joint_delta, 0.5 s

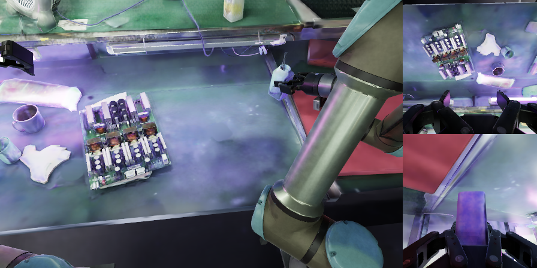R joints 49 -61 126 -180 -31 -59, 627 -365 106, 71 52 -47, -56 82 5, 54. L joints 72 -128 112 -104 -83 -14, 372 356 430, 50 -2 -87, 4 100 -1, 87. Camera -115 14 807, 60 -7 -80, -11 -99 0

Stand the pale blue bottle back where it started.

R488572325640510456460 L500500500500500500501
